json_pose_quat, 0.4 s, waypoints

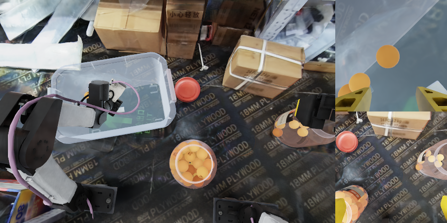R 276 -322 481, 45 -2 -89, -2 -100 1, 94. L 383 270 105, 57 11 -82, -38 -85 -38, 46. Camera 142 0 844, 26 3 -96, 10 -100 0
{"right": {"position": [0.276, -0.322, 0.481], "rotation": [0.006, 0.972, -0.009, 0.233], "gripper": 0.094}, "left": {"position": [0.383, 0.270, 0.105], "rotation": [0.134, -0.922, 0.243, -0.271], "gripper": 0.046}}

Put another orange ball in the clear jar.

{"left": {"position": [0.430, 0.281, 0.050], "rotation": [0.145, -0.917, 0.198, -0.313]}}
